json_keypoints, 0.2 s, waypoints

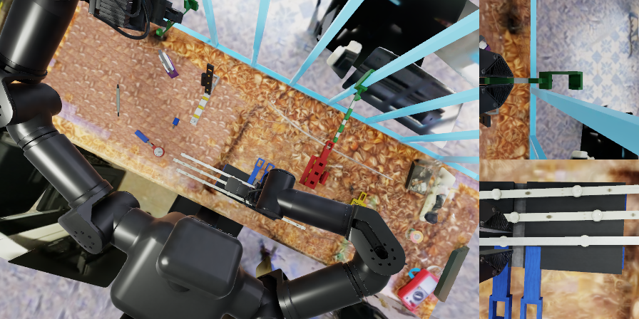R 210 -105 38, 0 0 -100, 99 11 0, 22. L 538 382 340, 43 4 -90, 8 -100 0, 8. Camera 295 32 996, -1 -1 -100, 52 -86 0
{"right": {"points": [210.2, -105.0, 158.1, 189.6, -107.3, 38.1, 231.1, -102.9, 38.1]}, "left": {"points": [485.9, 378.0, 448.0, 538.7, 368.3, 339.8, 536.5, 396.4, 339.9]}}

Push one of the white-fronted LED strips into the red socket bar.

{"right": {"points": [210.5, -104.6, 155.9, 190.8, -106.8, 35.8, 231.2, -102.4, 36.0]}, "left": {"points": [486.1, 378.1, 448.1, 538.4, 372.5, 339.8, 536.9, 392.5, 339.9]}}
